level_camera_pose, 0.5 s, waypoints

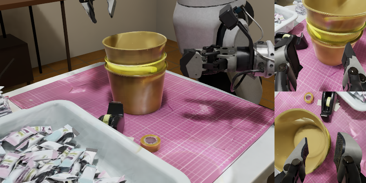R -88 173 750, 16 69 -71, -98 21 -1, 41. L 111 258 682, -97 7 24, 24 0 97, 65. Camera 416, 0 45 89, 100 1 0
R478543437516569429402521499041 L528564421403507524524500597065

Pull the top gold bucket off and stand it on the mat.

R479555438516569429402521499040 L522564422403507524524500597063
